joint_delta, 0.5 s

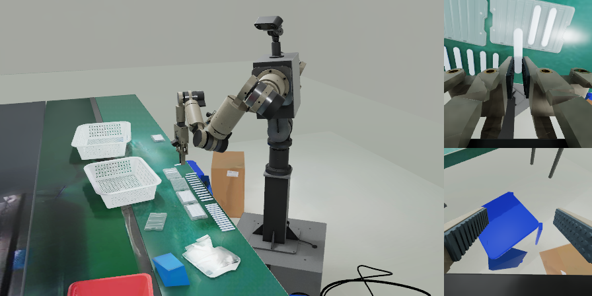R joints 118 -88 69 83 -10 -58 -153, 581 -437 14, 76 -2 -65, -3 -100 -1, 76. L joints -129 -96 140 -96 -25 121 -104, 447 261 67, 0 0 -100, 69 -72 0, 9. Base. Head 50 48. Camera -247 2048 832, 25 -91 -34, -96 -27 0

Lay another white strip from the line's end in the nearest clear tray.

L491519493519490475547499 B500500500 E500499
